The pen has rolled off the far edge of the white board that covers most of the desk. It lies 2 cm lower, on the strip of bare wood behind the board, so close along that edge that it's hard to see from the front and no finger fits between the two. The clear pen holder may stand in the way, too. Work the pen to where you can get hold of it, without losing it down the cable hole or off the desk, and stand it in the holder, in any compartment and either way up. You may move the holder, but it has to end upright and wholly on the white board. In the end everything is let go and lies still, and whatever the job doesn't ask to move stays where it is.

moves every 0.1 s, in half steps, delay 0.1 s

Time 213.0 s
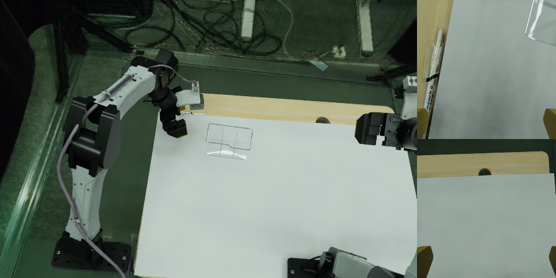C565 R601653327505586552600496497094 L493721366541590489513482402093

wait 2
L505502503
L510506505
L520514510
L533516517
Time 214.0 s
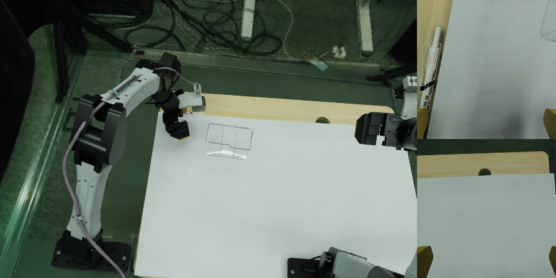C565 R601653327505586552600496497094 L494727368541590487513480403093

L521504506
L518504503
L518498505
L518496505
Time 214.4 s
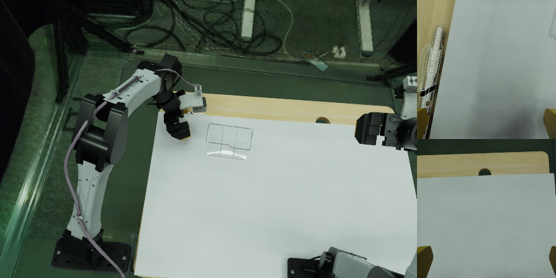C565 R601653327505586552600496497094 L494729368541590487513480403093

L518496503
L518496503
L518496503
L518496503
L515496502
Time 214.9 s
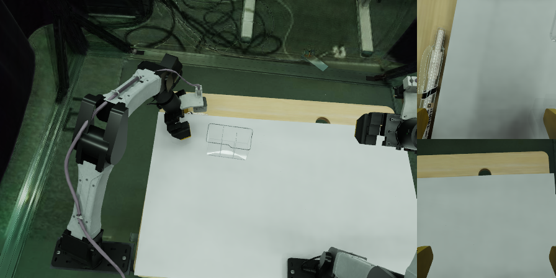C565 R601653327505586552600496497094 L495729368541590487513481403093

L510494505
L506492506
L502494506
L501496504
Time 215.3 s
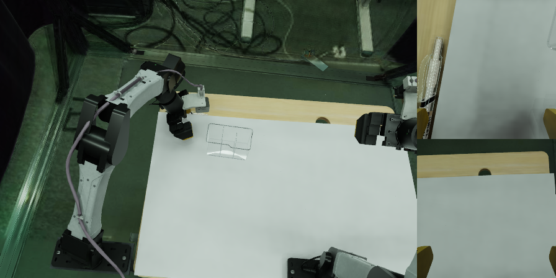C565 R601653327505586552600496497094 L497729368541590488513481403093

hold
hold
hold
hold
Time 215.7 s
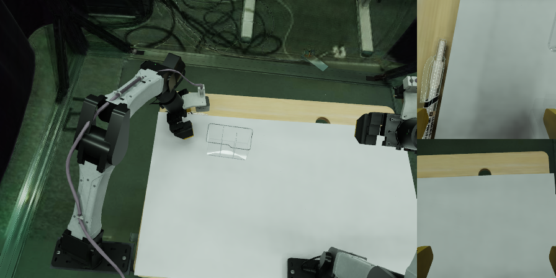C565 R601653327505586552600496497094 L497728369541590488513482403093

hold
L498502501501500502487
L499502498501500502487
L497508499501500502493
L497512497499500503500
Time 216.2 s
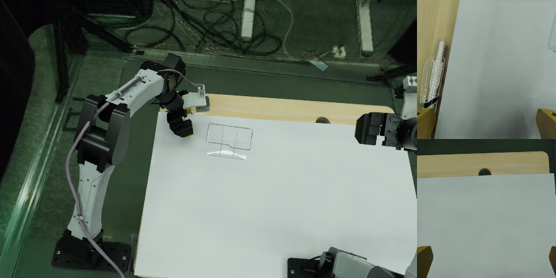C565 R601653327505586552600496497094 L497728369541590489512482402081

L494516495
L494520494495500504500
L494518494
L494514494
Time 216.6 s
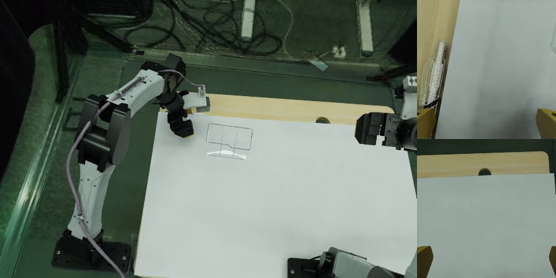C565 R601653327505586552600496497094 L497730369541590488512481403081

L494506495
L494506495
L494506495
L494506495
L494506495
L494506495
L495506497
L495506497
L497506497
L497506499
L497506497
L497506497
L497504499
L497504497
L497504499
L497504499
L497504499
L497504499
L497504499
L497504499
L497504499
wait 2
L497502505500500500506
L495502512500498500506
